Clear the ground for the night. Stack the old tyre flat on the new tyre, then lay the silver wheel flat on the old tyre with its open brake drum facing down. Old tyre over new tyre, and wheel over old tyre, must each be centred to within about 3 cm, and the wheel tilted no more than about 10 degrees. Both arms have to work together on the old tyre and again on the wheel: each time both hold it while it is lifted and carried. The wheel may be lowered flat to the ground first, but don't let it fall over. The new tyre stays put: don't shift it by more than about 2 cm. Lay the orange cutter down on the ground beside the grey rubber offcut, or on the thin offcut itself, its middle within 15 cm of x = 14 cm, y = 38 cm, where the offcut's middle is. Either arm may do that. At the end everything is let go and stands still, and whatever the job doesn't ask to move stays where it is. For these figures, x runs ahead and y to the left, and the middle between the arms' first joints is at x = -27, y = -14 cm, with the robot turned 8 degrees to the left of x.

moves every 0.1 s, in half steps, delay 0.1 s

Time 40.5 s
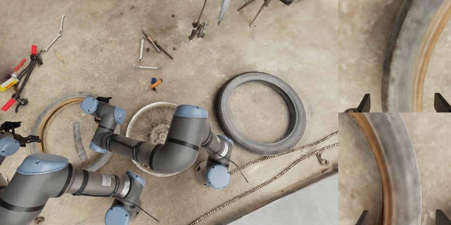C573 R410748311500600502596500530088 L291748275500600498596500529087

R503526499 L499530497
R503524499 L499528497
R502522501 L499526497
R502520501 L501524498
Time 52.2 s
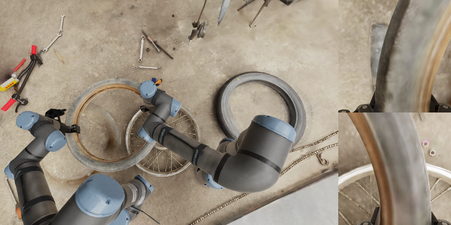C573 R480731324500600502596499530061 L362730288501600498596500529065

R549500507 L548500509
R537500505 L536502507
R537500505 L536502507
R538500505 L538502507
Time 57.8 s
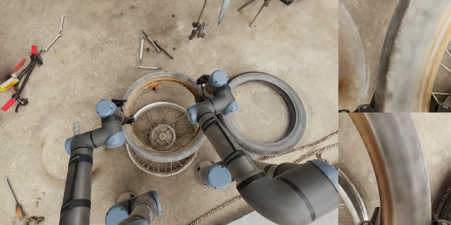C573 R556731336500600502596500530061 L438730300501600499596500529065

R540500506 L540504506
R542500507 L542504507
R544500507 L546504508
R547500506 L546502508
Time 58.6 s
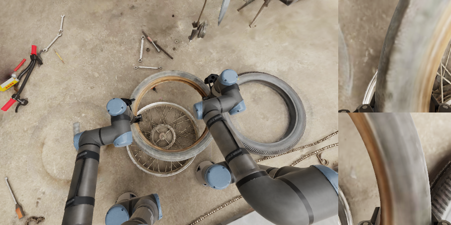C573 R567731337500600501596500529061 L449730301501600499596500529065

R538500505 L538504505
R538500505 L540504506
R542500507 L542502507
R546500508 L546502508
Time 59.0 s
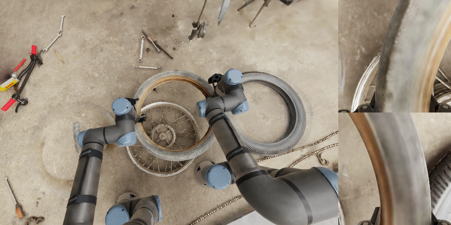C573 R571731337500600501596500530061 L453730301501600499596500529065

R546500508 L548502509
R548500509 L549504507
R549500507 L549504507
R549500507 L549504507
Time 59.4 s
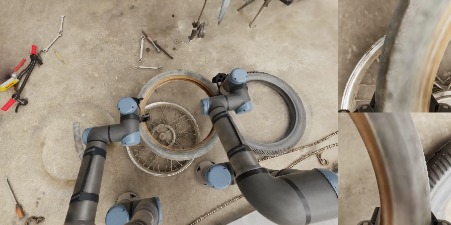C573 R577731338500600501596500530061 L459730302501600499596500529065

R538500505 L538504505
R538500505 L538504505
R540500506 L540502506
R542500507 L542502507
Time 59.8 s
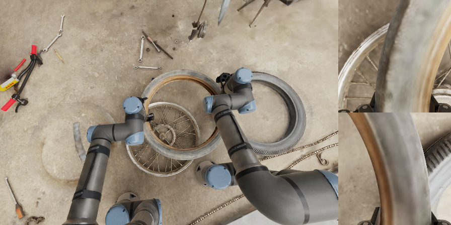C573 R583731339500600501596500530061 L464730302501600499596500529065

R547500506 L547502506
R547500506 L549504507
R549500507 L549504507
R549500507 L549504507
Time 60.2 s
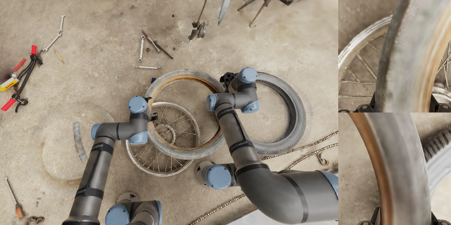C573 R588731339500600501596500529061 L470730303501600499596500529065

R549500507 L549504507
R538500505 L540504506
R538500505 L540504506
R540500506 L541504504
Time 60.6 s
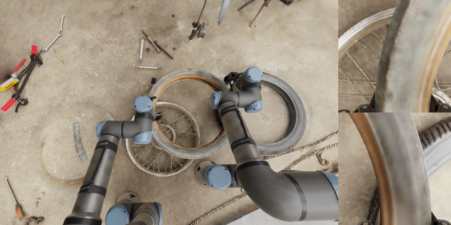C573 R594731340500600501596500529061 L475730304501600499596500529065

R543500505 L543504505
R545500505 L547504504
R547500506 L547504504
R549500507 L549504505
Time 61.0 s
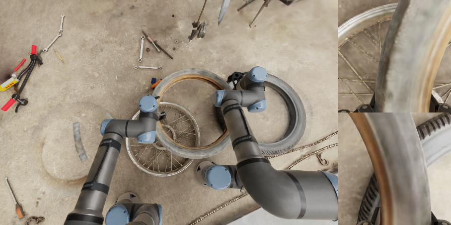C573 R598731340500600501596500529061 L480730304501600499596500529065

R549500507 L549504505
R549500507 L549504505
R538500505 L541504504
R539500503 L541504504
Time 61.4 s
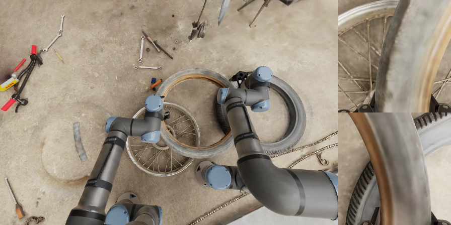C573 R605731341500600501596500530061 L487730305501600499596500529065

R541500504 L541504504
R543500505 L543504505
R547500506 L547504504
R547502504 L547504504
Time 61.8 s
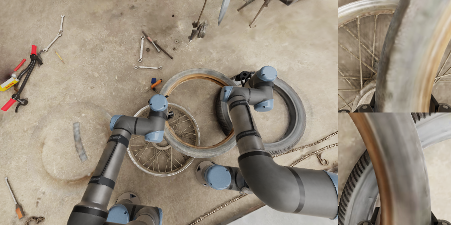C573 R610731341500600501596500530061 L492730305501600499596500529065

R549502505 L549504505
R549502505 L549504505
R549500505 L549504505
R541500504 L541504504
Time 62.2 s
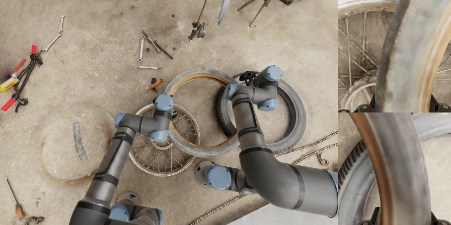C573 R616731341500600501596500530061 L497730305501600499596500529065

R541500504 L541504504
R541500504 L541504504
R543500505 L544504503
R545500504 L545504504
